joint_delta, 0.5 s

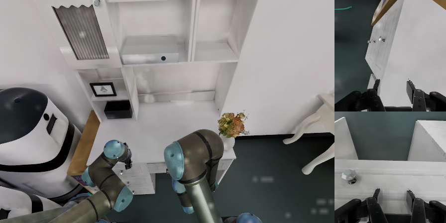R joints 118 -46 144 -225 -108 22, 391 -42 -56, 64 0 -77, 0 100 0, 53. L joints 46 -119 144 -130 -74 34, 369 240 152, 37 3 -93, 90 25 37, 52. Camera -75 13 988, 69 -1 -72, -4 -100 -2

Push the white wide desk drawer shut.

R496491495512503497501 L500500500500500500501
